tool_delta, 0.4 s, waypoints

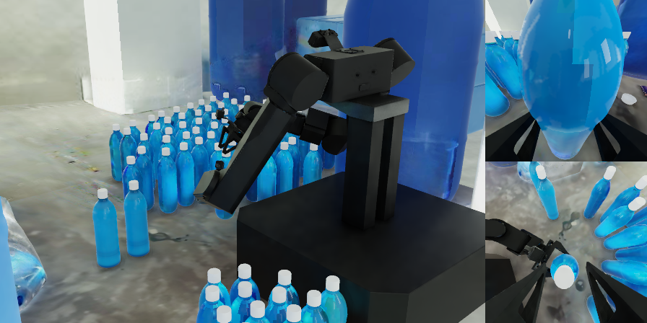R -68 624 1850, -63 76 -17, -26 0 97, 63. L -62 772 1848, 25 22 94, 97 0 -26, 70. Camera 954, 0 34 94, 100 0 0

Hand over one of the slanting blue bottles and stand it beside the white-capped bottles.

R417537437469507535501 L480427447535501492459
